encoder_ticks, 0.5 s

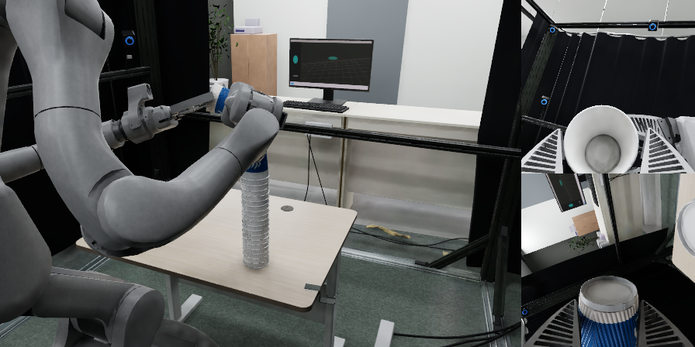R joints -101 -24 31 -128 161 -28 -43, 485 -211 459, 79 59 -17, -35 21 -92, 66. L joints 81 1 17 -105 -22 3 -49, 466 -160 476, 43 -85 32, -90 -36 25, 89. Camera -447 -720 682, 84 39 -36, 42 -91 -1
895,1777,2399,592,3883,1730,1560,66,2965,2064,2236,857,1796,2080,1496,89

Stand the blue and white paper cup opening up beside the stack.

895,1777,2399,592,3883,1730,1560,65,2964,2064,2236,860,1796,2077,1499,80
